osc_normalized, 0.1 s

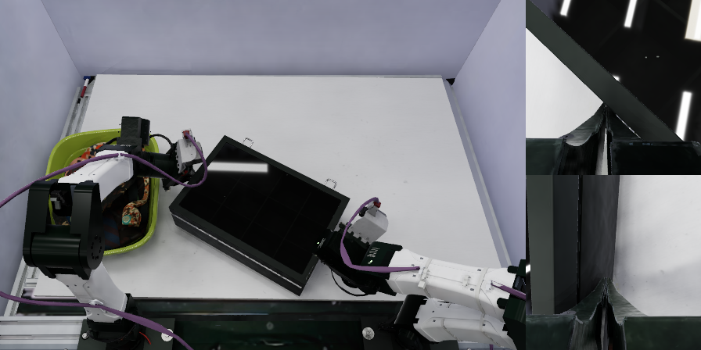R 189 -148 51, 71 -3 -71, -41 -82 -39, 0. L 364 176 84, 25 -78 -57, -97 -21 -14, 0. Camera -162 12 949, 52 0 -85, -1 -100 0

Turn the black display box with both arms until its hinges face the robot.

[-0.002, -0.007, 0.006, 0.003, -0.002, 0.003, 0.99, -0.009, 0.002, -0.003, -0.008, 0.028, -0.011, 1.00]
